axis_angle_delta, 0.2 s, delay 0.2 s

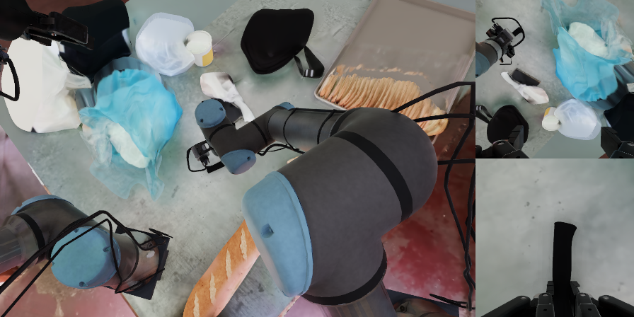R 378 199 20, 0 0 -100, 77 64 0, 21. L 369 424 539, 45 1 -89, -2 100 0, 88. Camera 60 -13 892, 35 19 -92, 22 -97 -11

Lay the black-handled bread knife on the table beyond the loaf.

right position: -0.1 0.0 0.2; gripper: 0.6
